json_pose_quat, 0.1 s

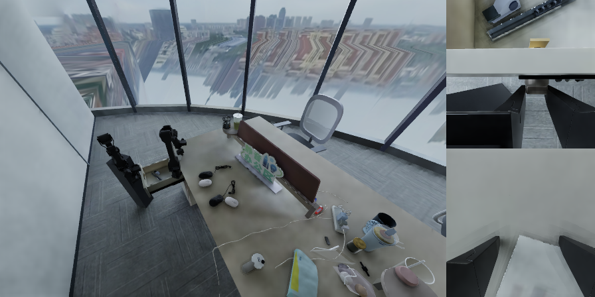R 251 -209 14, 13 -15 -98, -75 -66 0, 65. L -34 102 -142, 31 -24 -92, -66 -75 -3, 18. Camera -640 -915 991, 72 23 -66, 31 -95 0
{"right": {"position": [0.251, -0.209, 0.014], "rotation": [0.043, 0.907, -0.409, 0.093], "gripper": 0.065}, "left": {"position": [-0.034, 0.102, -0.142], "rotation": [0.059, 0.914, -0.351, 0.194], "gripper": 0.018}}

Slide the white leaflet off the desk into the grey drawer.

{"right": {"position": [0.234, -0.196, 0.013], "rotation": [0.050, 0.878, -0.467, 0.090]}, "left": {"rotation": [0.059, 0.914, -0.350, 0.195], "gripper": 0.013}}
